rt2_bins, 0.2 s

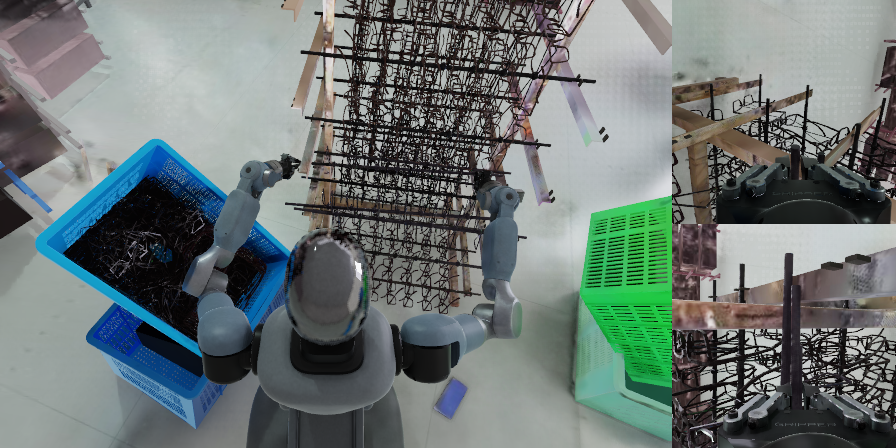R 717 -568 691, 86 -10 -50, -50 4 -86, 12. L 769 118 690, 75 -38 -55, 58 -5 82, 13. Camera -199 -2 1676, 57 -2 -82, 0 -100 2

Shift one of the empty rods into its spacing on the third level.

0 123 123 142 124 106 128 255 126 122 136 124 106 126 255
